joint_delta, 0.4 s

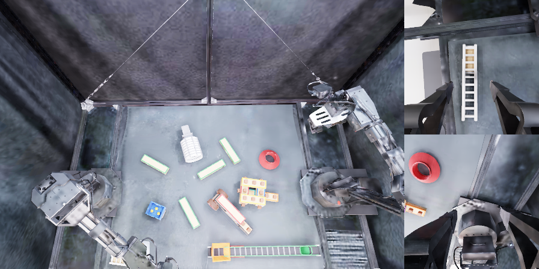R joints -70 -29 27 0 92 0, 192 -396 234, 0 0 -100, 35 -94 0, 54. L joints -42 15 17 -18 82 -30, -252 292 82, 5 48 -88, 99 -12 -1, 56. Camera -188 18 1056, 40 2 -92, 0 -100 -2

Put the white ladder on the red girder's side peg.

R500500500500500500502 L494508501495500494501
